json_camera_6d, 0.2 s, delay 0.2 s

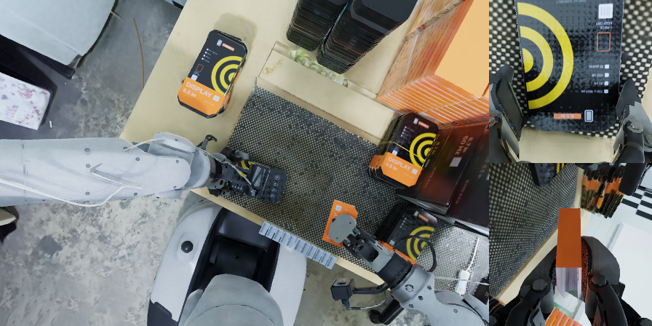R 193 124 579, -68 -59 44, -47 -11 -88, 14. L -18 29 695, 48 9 87, -31 95 7, 88. Camera 708, 0 3 -100
{"right": {"position": [0.193, 0.124, 0.579], "rotation": [-0.565, 0.799, 0.205, -0.471, -0.108, -0.876], "gripper": 0.014}, "left": {"position": [-0.018, 0.029, 0.695], "rotation": [0.823, 0.304, -0.480, -0.311, 0.948, 0.067], "gripper": 0.088}}

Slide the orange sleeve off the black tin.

{"right": {"position": [0.237, 0.160, 0.566], "rotation": [-0.569, 0.796, 0.208, -0.488, -0.123, -0.864], "gripper": 0.010}, "left": {"position": [-0.013, 0.032, 0.692], "rotation": [0.829, 0.347, -0.439, -0.319, 0.938, 0.138], "gripper": 0.074}}
